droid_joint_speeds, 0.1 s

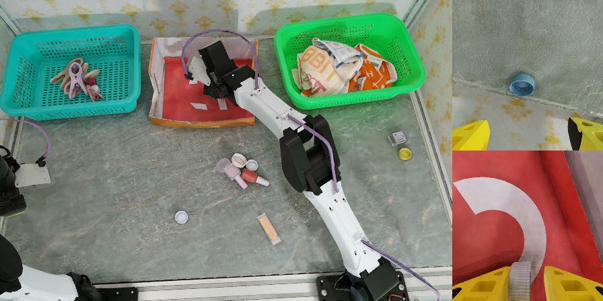R joints 30 155 136 -32 11 -40, 587 1 27, 63 16 -76, 73 -44 51, 24. L joints 33 97 67 -56 -14 98, 250 491 83, -7 25 -97, -93 -36 -3, 59. Camera 1 -2 858, 39 -1 -92, -6 -100 -1

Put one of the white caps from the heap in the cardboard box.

[0.02, -0.01, 0.07, -0.17, 0.02, 0.02, 0.74, 0.00, 0.01, 0.01, 0.00, 0.00, 0.00, 0.38]
